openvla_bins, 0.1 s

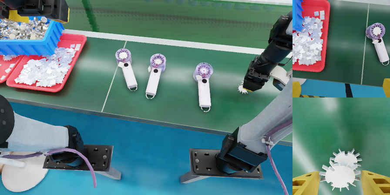R 388 -57 613, 3 50 86, -50 76 -42, 45. L -258 -201 408, 3 6 100, 100 3 -3, 90. Camera 549, -2 -51 -86

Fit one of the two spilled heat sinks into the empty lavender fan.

128 128 128 127 128 128 104 128 128 128 128 128 128 246
